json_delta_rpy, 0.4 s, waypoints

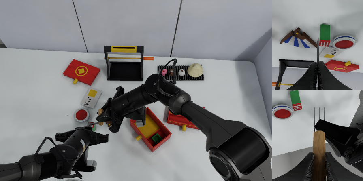R 284 87 177, -14 77 -62, -97 2 24, 16. L 262 135 109, 64 -5 -76, 0 100 -6, 2. Camera 11 -37 827, 50 2 -87, 5 -100 0

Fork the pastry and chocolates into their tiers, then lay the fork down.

{"right": {"position": {"x": -0.9, "y": -0.5, "z": -1.0}, "rotation": {"roll": -0.2, "pitch": -0.1, "yaw": 0.1}, "grip": 0.00}, "left": {"position": {"x": 0.0, "y": -0.7, "z": 0.1}, "rotation": {"roll": -0.1, "pitch": 0.0, "yaw": -0.2}, "grip": 0.25}}
